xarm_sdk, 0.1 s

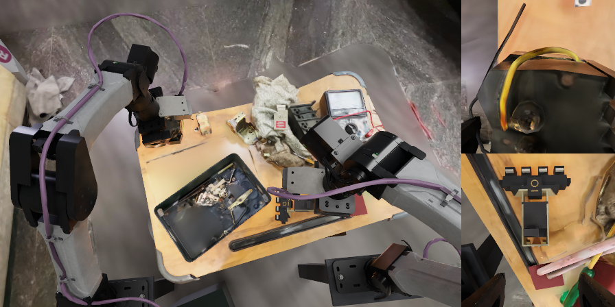R 173 -184 137, 2 4 -100, 98 -18 1, 53. L 412 172 37, 3 -13 -99, -99 -15 -1, 89. Camera 53 21 798, 33 -3 -95, -9 -100 0
right.set_servo_cartesian([172.5, -183.6, 137.3, 179.4, -2.2, 79.9])
right.set_gripper_position(504)
left.set_servo_cartesian([411.6, 172.0, 36.6, -179.7, -7.5, -81.6])
left.set_gripper_position(840)

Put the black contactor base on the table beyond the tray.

right.set_servo_cartesian([172.6, -183.6, 137.2, 179.5, -2.2, 79.9])
right.set_gripper_position(516)
left.set_servo_cartesian([408.3, 174.7, 69.0, -179.8, -7.8, -81.6])
left.set_gripper_position(850)
